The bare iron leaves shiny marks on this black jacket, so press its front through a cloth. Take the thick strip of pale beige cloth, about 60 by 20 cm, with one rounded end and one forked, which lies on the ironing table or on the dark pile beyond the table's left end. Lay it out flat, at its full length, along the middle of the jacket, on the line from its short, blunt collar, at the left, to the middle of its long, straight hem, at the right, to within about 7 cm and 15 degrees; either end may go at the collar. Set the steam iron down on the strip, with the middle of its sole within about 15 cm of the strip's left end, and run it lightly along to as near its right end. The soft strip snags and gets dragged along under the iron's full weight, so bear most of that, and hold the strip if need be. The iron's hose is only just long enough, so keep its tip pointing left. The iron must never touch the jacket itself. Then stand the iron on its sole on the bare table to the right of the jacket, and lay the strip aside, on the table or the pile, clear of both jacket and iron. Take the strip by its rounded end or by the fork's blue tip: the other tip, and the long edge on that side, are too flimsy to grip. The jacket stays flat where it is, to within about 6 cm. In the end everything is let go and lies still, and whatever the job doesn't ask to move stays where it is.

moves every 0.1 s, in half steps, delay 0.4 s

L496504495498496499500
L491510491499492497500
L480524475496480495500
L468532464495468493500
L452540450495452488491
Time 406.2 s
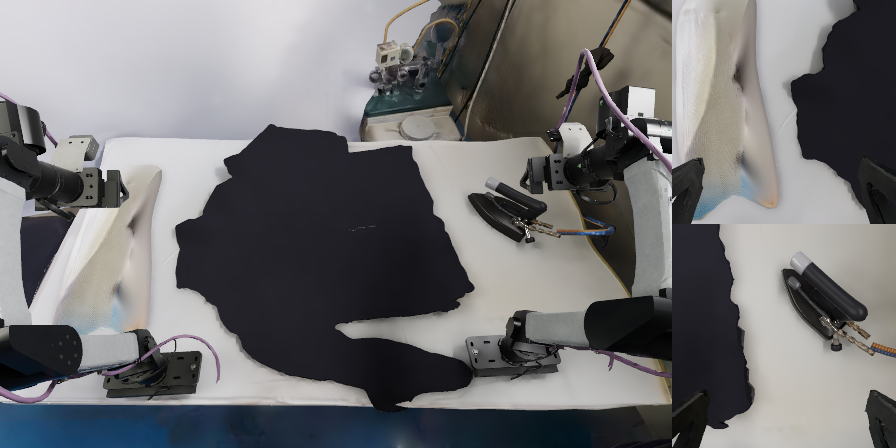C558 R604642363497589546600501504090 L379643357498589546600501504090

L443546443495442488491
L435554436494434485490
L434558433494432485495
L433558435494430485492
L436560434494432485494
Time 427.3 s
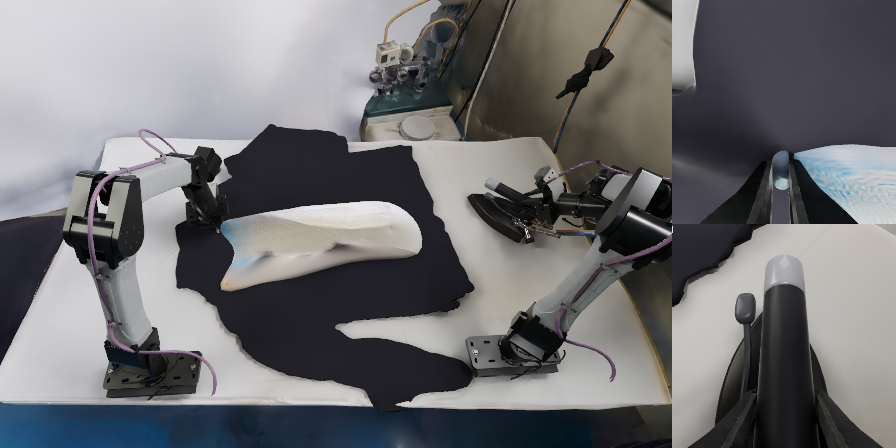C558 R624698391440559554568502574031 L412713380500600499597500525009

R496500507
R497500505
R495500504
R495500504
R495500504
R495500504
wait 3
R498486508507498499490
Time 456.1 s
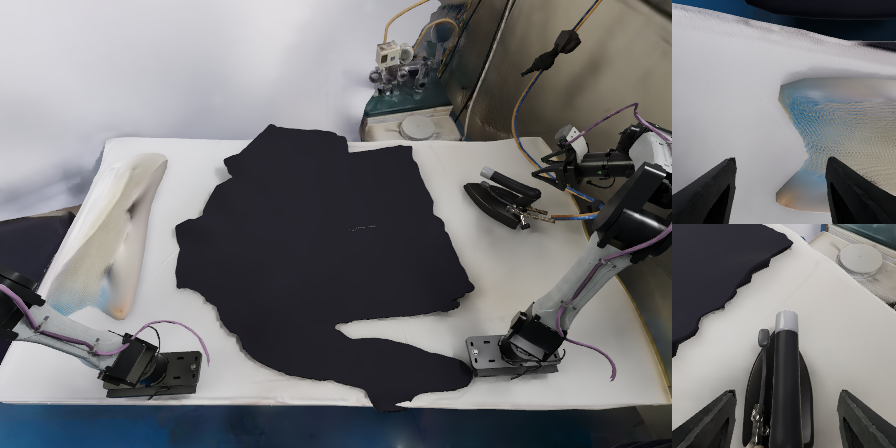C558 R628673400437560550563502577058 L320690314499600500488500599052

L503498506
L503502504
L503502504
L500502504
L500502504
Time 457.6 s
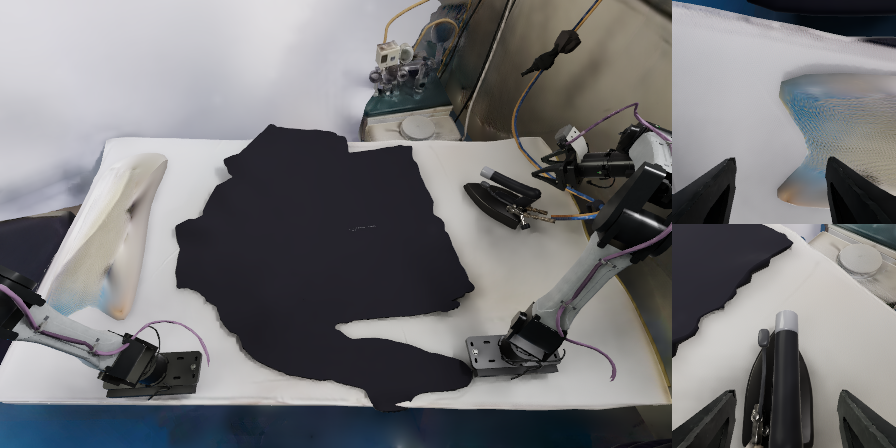C558 R628673400437560550563502577058 L320689315500600500489500599052

hold
hold
hold
hold
hold
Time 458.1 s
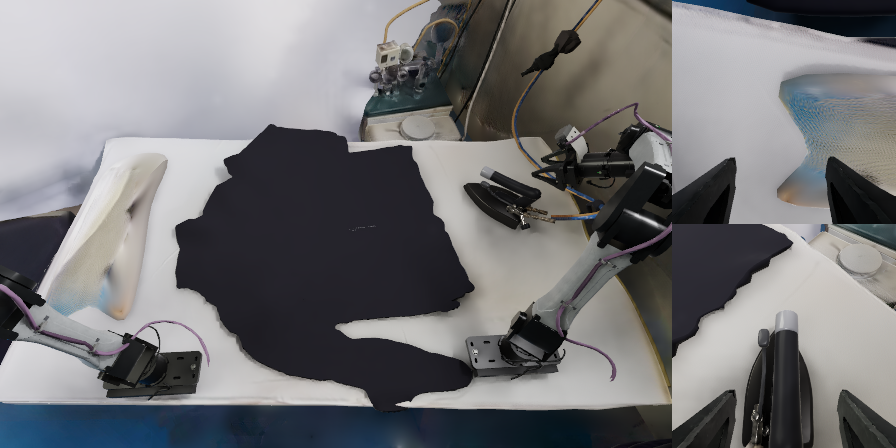C558 R628673400437560550563502577058 L320689315500600500489500599052

done
